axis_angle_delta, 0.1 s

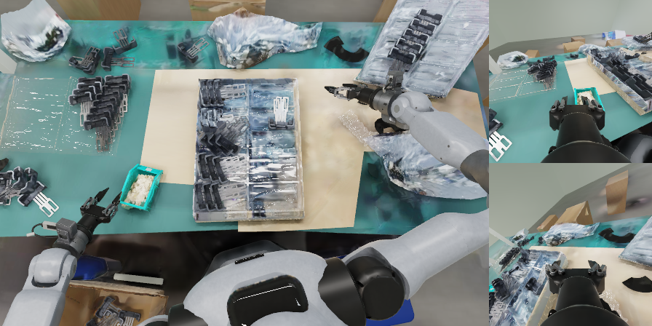R 587 -461 140, 73 34 -60, 9 -91 -41, 89. L 435 356 121, 70 -42 -58, -53 -85 -2, 45. Camera 107 11 1148, 28 -8 -96, -28 -96 0

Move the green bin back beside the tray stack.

right position: 0.0 0.0 0.0; rotation: 0.38 -0.82 0.43 0.1; gripper: 8.9
left position: -0.7 2.1 2.2; rotation: -0.27 -0.94 0.20 2.5; gripper: 6.8
